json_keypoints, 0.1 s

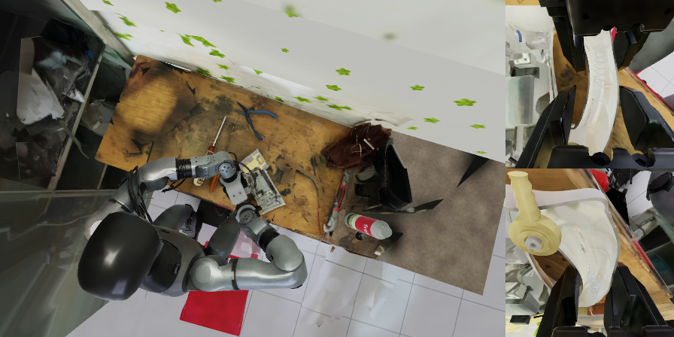R 166 -154 30, 21 24 -95, -75 66 0, 27. L 188 -136 40, -48 -42 -77, -67 74 1, 41. Camera 229 -167 940, 7 2 -100, 32 -95 0
{"right": {"points": [140.1, -183.1, 143.5, 183.3, -169.4, 29.9, 148.3, -138.3, 30.0]}, "left": {"points": [245.0, -85.2, 132.0, 167.0, -113.3, 40.1, 208.2, -158.4, 39.2]}}

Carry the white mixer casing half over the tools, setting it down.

{"right": {"points": [140.5, -183.5, 143.5, 173.6, -160.8, 29.9, 158.6, -147.5, 30.0]}, "left": {"points": [244.1, -85.5, 131.9, 179.8, -128.5, 39.7, 193.2, -143.3, 39.4]}}
